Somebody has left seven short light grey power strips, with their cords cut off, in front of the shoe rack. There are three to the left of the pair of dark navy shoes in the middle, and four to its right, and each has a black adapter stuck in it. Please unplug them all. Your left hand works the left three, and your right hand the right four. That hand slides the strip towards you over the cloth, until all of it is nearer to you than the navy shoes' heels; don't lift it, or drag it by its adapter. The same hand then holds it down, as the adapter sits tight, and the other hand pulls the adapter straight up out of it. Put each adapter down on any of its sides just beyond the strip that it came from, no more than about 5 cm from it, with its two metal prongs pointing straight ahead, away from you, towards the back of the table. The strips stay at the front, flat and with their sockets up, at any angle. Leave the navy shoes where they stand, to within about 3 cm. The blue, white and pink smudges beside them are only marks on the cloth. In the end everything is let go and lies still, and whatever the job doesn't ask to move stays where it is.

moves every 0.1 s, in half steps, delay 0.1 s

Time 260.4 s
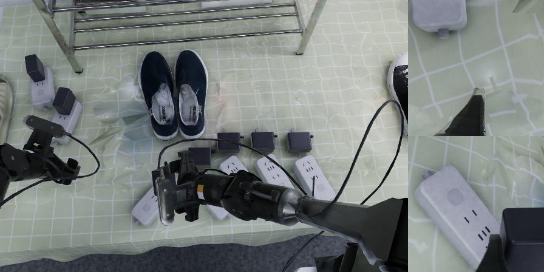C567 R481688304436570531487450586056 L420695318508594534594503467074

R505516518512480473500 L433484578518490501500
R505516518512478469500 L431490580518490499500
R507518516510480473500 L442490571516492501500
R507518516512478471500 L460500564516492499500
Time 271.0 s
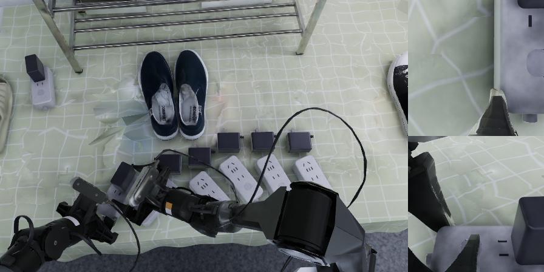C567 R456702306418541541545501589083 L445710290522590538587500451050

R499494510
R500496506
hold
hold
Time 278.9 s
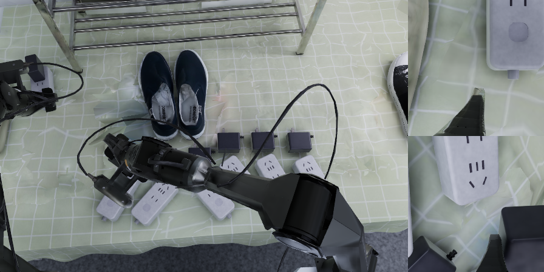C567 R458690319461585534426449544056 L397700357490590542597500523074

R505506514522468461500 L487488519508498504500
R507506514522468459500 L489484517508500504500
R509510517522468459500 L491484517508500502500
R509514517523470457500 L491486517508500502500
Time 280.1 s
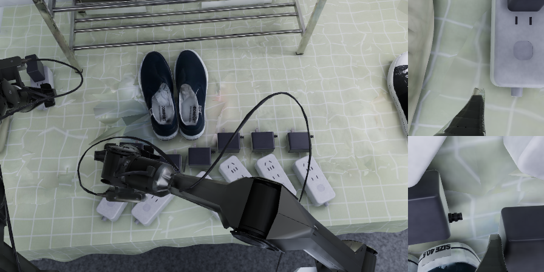C567 R458703325487588545401485501056 L396699360488588546597500525074

R504516500502498494500
R504514500
R504516500
R504518500
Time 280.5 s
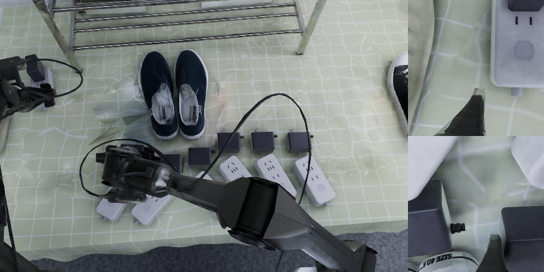C567 R458706325488589545401486501056 L396699360488588546597500525074

R504518500
R504512500
R504506500
R506500500
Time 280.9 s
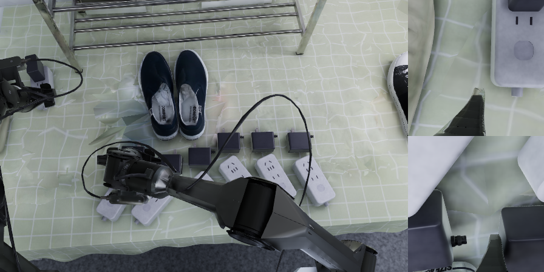C567 R458708325488589544401486500056 L396699360488588546597500525074

R506500500
R506498500
R504498500
hold
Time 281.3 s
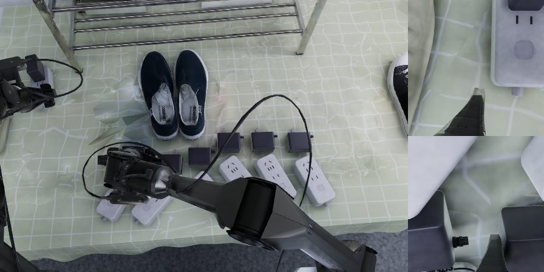C567 R458709325488588545401487500056 L396700360488588545597500525074

hold
hold
hold
R496494500500502500528 L497518510500498500495
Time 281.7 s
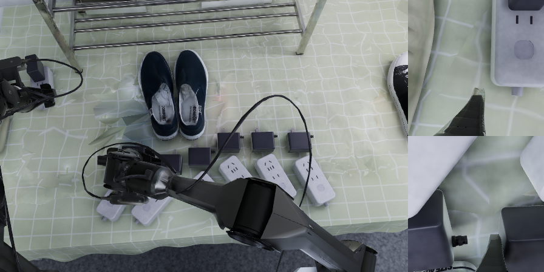C567 R458709325488588545401487500056 L396700360488588545597500525074

R490488499500502500528 L495536522500498500495
R490470499502500502517 L492546528500500500495
R492458498502500504500 L494548530498500500495
R496440494499502510500 L496538526500500502495
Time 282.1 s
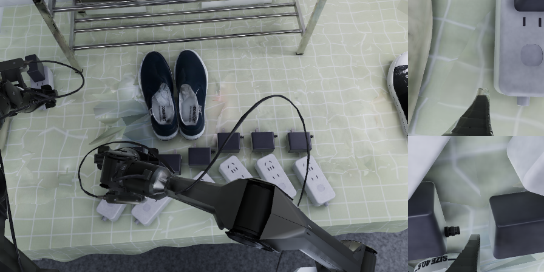C567 R457706325488588546401486500083 L395704362488589545597500526067

R498416492497506518500 L499530524502500500495
R498418492497506520500 L499522520502500500495
R497436490492514526500 L499514514500500502495
R499454488488522531500 L501508510500500500495
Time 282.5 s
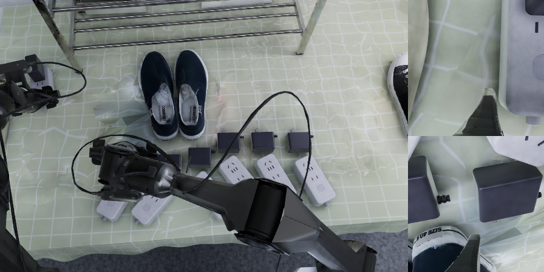C567 R457695324482586547402478502083 L394709364488588545596500526060

R499470486484528535500 L502504508500500500495
R495476488482528541500 L502504508500502502495
R491482489481530543500 L502504506500502502495
R490486495481530543500 L502506506500502500495
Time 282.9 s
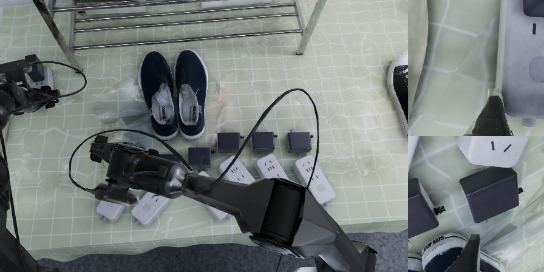C567 R457690321474586544409463518083 L394709364488588545596500527053

R490488497481532543500 L502504506500500500495
R492488498481532543500 L502504504500500500495
R492490496481532543500 L502504502500500500495
R490490495481530543500 L502504500500500500495
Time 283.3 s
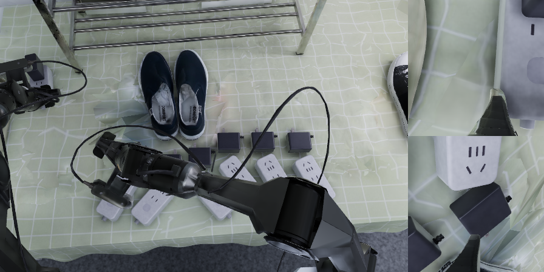C567 R457690320464584541422448536083 L394709365488588545596500526051

R490490497479530543500 L511504483500506500508
R492490498479530543500 L520504465498512500500
R492490500479530543500 L534506440498518500500
R492490500480530541500 L543506422496522500500
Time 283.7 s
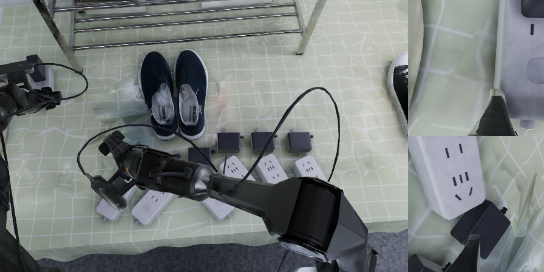C567 R456690318455580540438440551083 L394709364488588547597500524051

R494488504484522531500 L534506436496518500500
R494486504486518529500 L536506434496518500500
R496486506486518529500 L540506428496518498500
R496488504486518529500 L541506426496518498500
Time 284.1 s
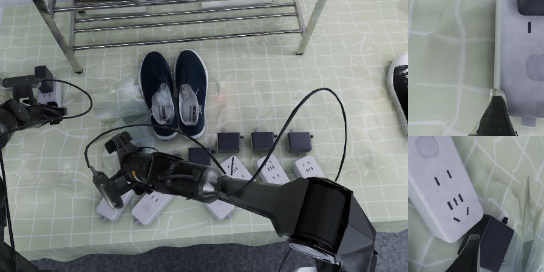C567 R456690317447575539458437565083 L401709354493587548599501513050

R496488504484520531500 L545506423496518498500
R496486506484520531500 L547506419496520498500
R496486508486518529500 L545506425496518500500
R498486508484518531500 L549506425496520500500
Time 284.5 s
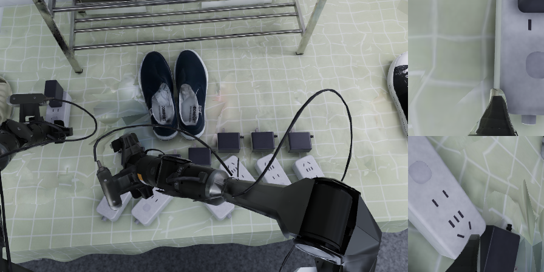C567 R456691316441571538473438574083 L407709342498588548600501503050

R498486506484518531500 L551506421496520498500
R498484506484516529500 L547506425496518498500
R496484508484514531500 L547506423496520498500
R496484508482514531500 L549506419496520498500
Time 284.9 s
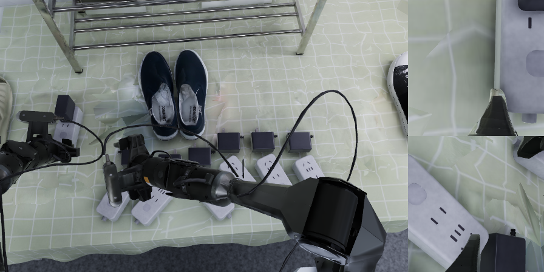C567 R456691316436566538488443581083 L414709331502588547600502493050

R498484508482514529500 L547504425498520496500
R498484508480514531500 L549504423498522496500
R498484508478516533500 L551504417496524496500
R497484510480514531500 L546504427496520496500
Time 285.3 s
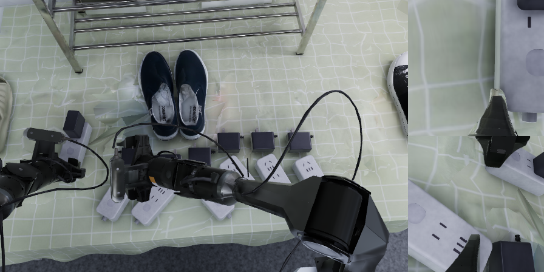C567 R456691315430561536501450587083 L419709320506588547599503483050

R495484510476516533500 L544504429496520496500
R495484512472516536500 L544504431496522496500
R491486513468516538500 L542504434496520496500
R489488513468514540500 L538504442496518494500
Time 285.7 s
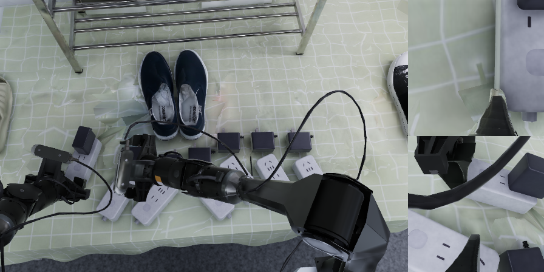C567 R456691316425556534514463592083 L424709311509588546597503475050

R481498517466512538500 L526504460498514496500
R475510519464510536500 L520504475498510496500
R459524524468506530500 L513502485498506496500
R446528527474504527500 L511502487496502496500
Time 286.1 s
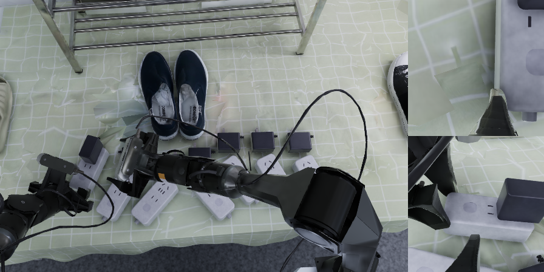C567 R452691317416546530527487595083 L427709306513588545595503468050

R455516523485504519500 L511504487496502496500
R461512522491502513500 L511502487496502496500
R463510522495502512500 L509502489
R469506518499502510500 L507502490
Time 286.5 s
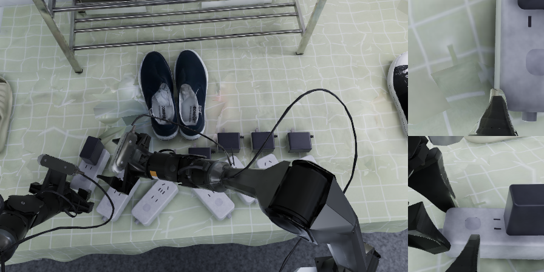C567 R446697320414543527529499596083 L428709305514588545594502467050

R471506516500502508500 L504502494
R473504516500500506500 L502502496
R475502517500502506500
R481502515500502506500
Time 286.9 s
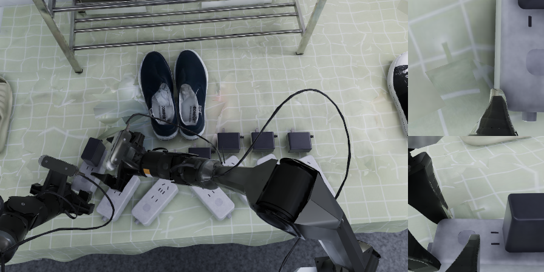C567 R441699322413541527530500596083 L429709304515588544594501466050

R483504513
R483504511
R483504511
R481504509
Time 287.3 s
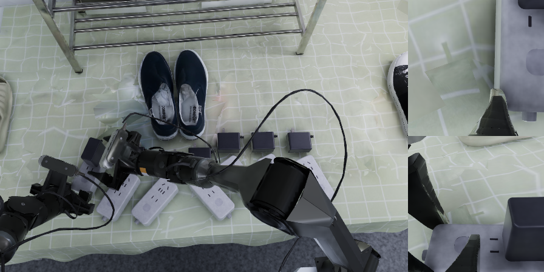C567 R439701323413541527530500596083 L429709304515588544594501467050

R486502507
R490500505
R494498506
R496498506
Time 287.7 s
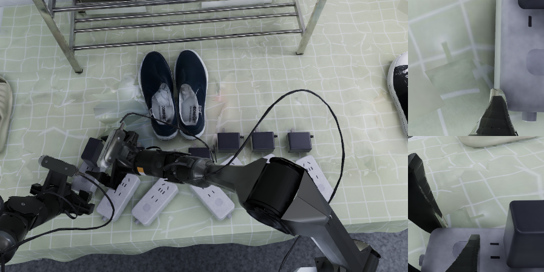C567 R438702323413540527529500596083 L429709304515588544594501467050

R496498506
R496498506
R498496504
R498498504
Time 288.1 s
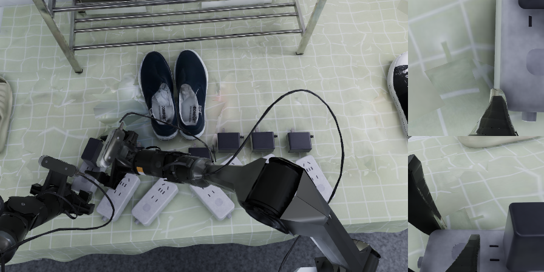C567 R437702324412540527530500596083 L429709304515588544594501467050

hold
hold
hold
hold
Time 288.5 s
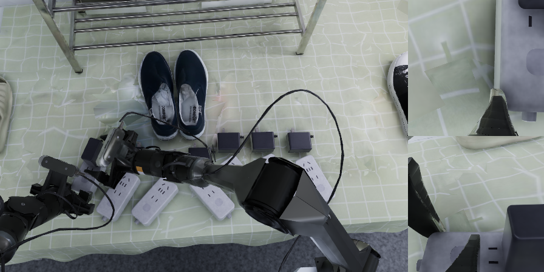C567 R437701324412540527530501595083 L429709304515588544594501467050

R498500506500500500460 L500500500500500500490
R495502510500500500460
R497502510500500500460
R498502502500498500460
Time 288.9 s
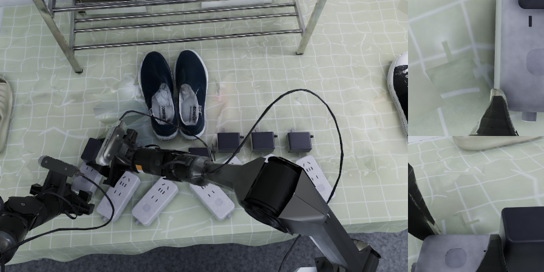C567 R437701325412539528530501595056 L428709304515588544594501467050

R500496502500500500460
R500490502500500500460
R500484502
R500480502
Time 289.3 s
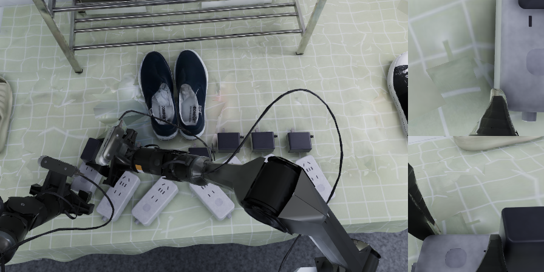C567 R437701325412539527530501595056 L428709304515588544594501467050

R500476502
R500472502
R500466502
R500462502
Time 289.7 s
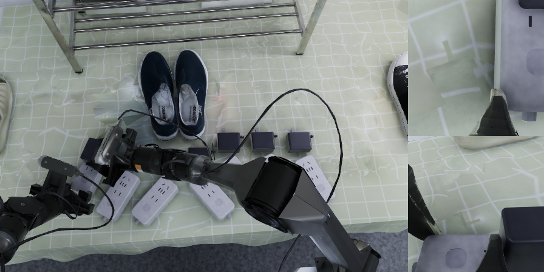C567 R437701325413541527530501595056 L428709304515588544594501467050

R500460502
R498462502
R498464502504498504490
R498464504506498506490
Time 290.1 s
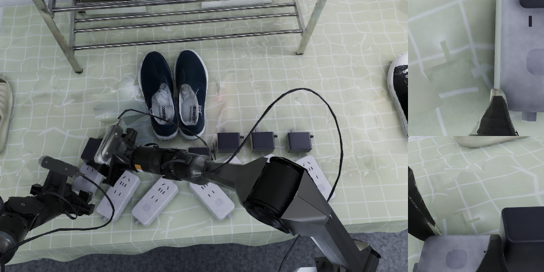C567 R437701325414542527531502595056 L429709304515588544594500467050

R498464504506498506490
R496464504506498506490
R496466502504498506490
R496476500
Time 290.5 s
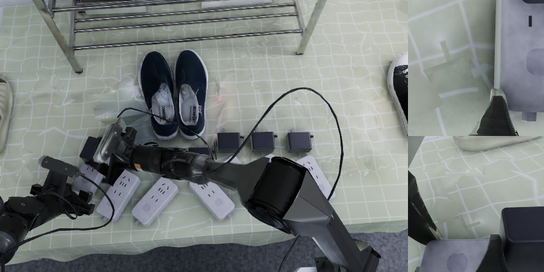C567 R437699325413542527531502595056 L429709304515588544594500467050

R498494500
R500506498
R502510500
R502510500
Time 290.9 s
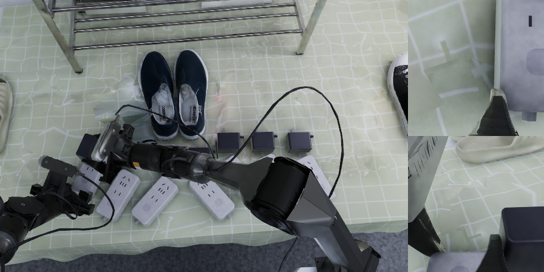C567 R436695325412539527529501596056 L429709304515588544594500467050

R502508500
R502508500
R502508500
R502508500
R502508500
R502508500
R502506500
R500506500
R500504500
hold
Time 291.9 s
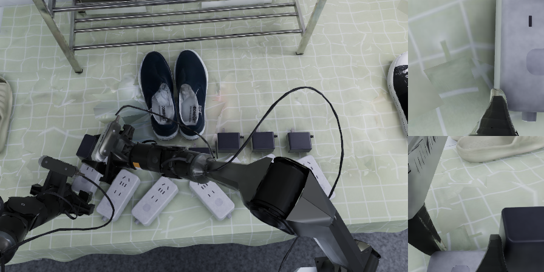C567 R436695325412539527529501596056 L429709304515588544594500467050

hold
hold
hold
R518490495502500498505 L500498500502500498525
R535480488 L500496500502500498525
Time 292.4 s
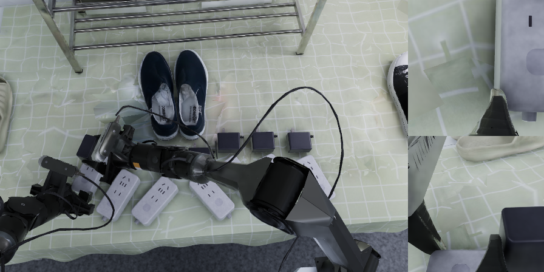C567 R436696325412540527529501596056 L429709304515589544594500467054

R543468487513500491500 L497476490502502498516
R539452488525498487500 L493452484
R524456495531498482500 L483430481506498496500
R516472501533498478500 L473416486508496498500
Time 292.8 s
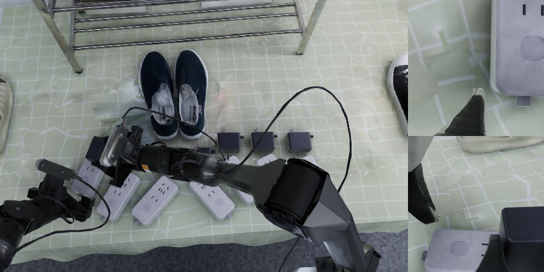C567 R443693323414542529528492596056 L428707301517589543594499466074

R506486498527496480500 L472422492510496499500
R500488498525496479500 L459432512512494501500
R496484500525496481500 L446440529514494501500
R494480502527494482500 L435440540516494501500
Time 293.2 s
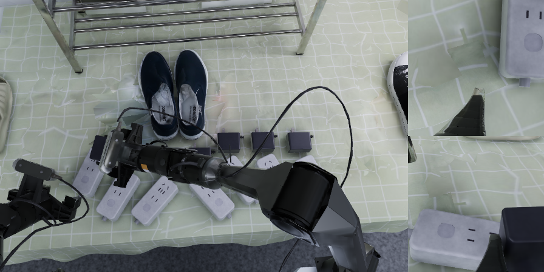C567 R445692324419548534524474594056 L422697300517587547595498470074

R494480502525494481500 L431444548520492499500
R492480502525492481500 L431452550518492497500
R492482502525492479500 L429456552520492497500
R490484503527490478500 L427458554520492497500
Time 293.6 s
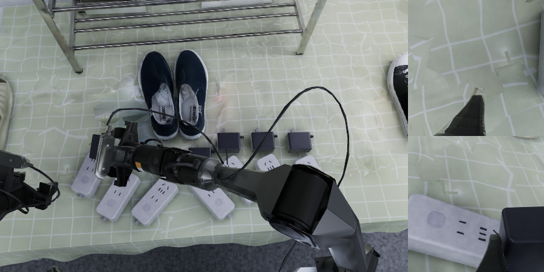C567 R444691325423552538516459590056 L411690306514583554597500475074

R490488505528490474500 L427460554520492497500
R492494502521492477500 L445466543518496499500
R492500504524490473500 L452468537516496499500
R492502506528486470500 L454470535516496499500
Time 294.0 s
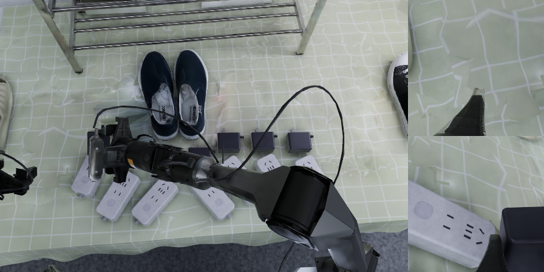C567 R443689327427555541506446584056 L400687313514578560598499479074

R492500508530482466500 L466474528514498501500
R491498510530480464500 L481478519510498501500
R491498510528480464500 L493480512508500500500
R492500508526478464500 L495482510
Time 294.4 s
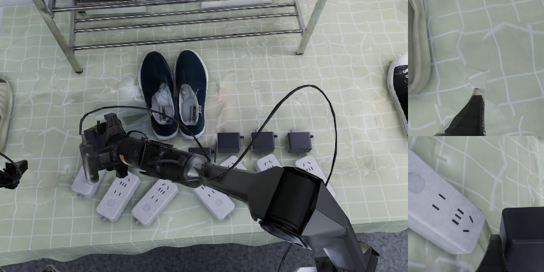C567 R442689329434561544487433573056 L395686316513576564598499480074

R494500508524476463500 L496482508
R494500508524476463500 L496482508
R496500508524476463500 L498486506
R495500510524476463500 L500490504
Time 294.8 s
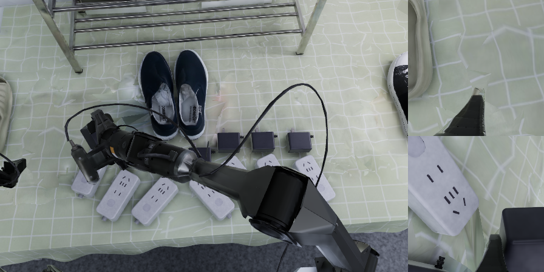C567 R440689332440566545464427559056 L395685316514575565598499481074

R497500510522474463500 L500494502
R498502508522472463500 L500496502
R500502508522472463500
R502504508522472463500
